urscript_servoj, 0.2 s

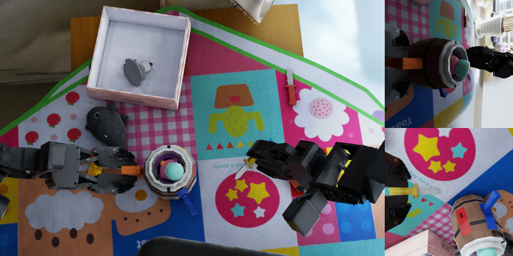R joints -43 -71 90 -119 27 5 17, 320 -131 61, 30 58 -76, 60 51 62, 11. L joints -10 48 -37 -84 18 -15 -64, 314 126 66, -7 -88 -47, -100 8 1, 16. Camera 144 16 1115, 23 -2 -97, -9 -100 0
servoj([-0.7544, -1.2368, 1.5698, -2.0850, 0.4787, 0.0847, 0.2933]) # right
rq_move(220) # right
servoj([-0.1743, 0.8423, -0.6403, -1.4632, 0.3078, -0.2669, -1.1236]) # left
rq_move(205) # left

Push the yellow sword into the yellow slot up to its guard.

servoj([-0.7319, -1.1940, 1.5738, -1.9595, 0.5369, -0.0150, 0.0912]) # right
rq_move(255) # right
rq_move(255) # left
